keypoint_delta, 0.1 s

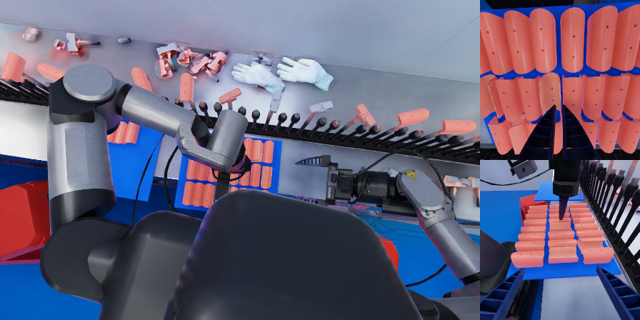R 176 764 79, -90 41 14, 15 0 99, 99. L -32 797 119, -1 100 -7, -99 0 12, 8. Camera 864, 0 98 18, 100 0 0

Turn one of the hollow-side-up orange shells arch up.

R500500500500500495501500504 L500509501505501499496501500
